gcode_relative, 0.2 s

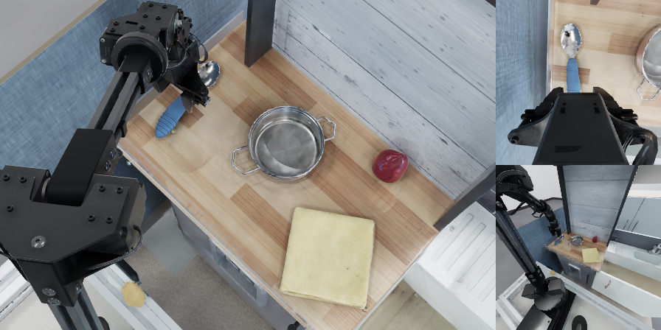R 290 194 73, 1 0 -100, 4 -100 0, 36. Camera 73 -99 770, 27 22 -94, 64 -77 0

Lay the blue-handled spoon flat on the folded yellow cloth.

G91 G1 X-0.4 Y2.9 Z-6.3 A0.0 B0.1 C0.2 S35.5
